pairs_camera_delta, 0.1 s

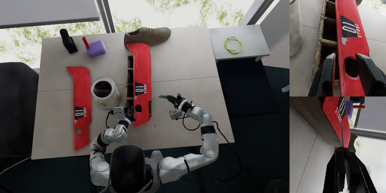R 122 4 935, -70 -43 57, -31 -54 -78, 2. L -77 58 929, 21 -68 70, 92 -11 -39, 28. Camera 1059, -1 -34 -94

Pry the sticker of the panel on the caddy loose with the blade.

R: position x=+0 y=+0 z=+0 rotation rx=-0.2 ry=-0.1 rz=+0.1 grip=-2 | L: position x=+7 y=+6 z=+20 rotation rx=-6.1 ry=-2.9 rz=-0.4 grip=+1
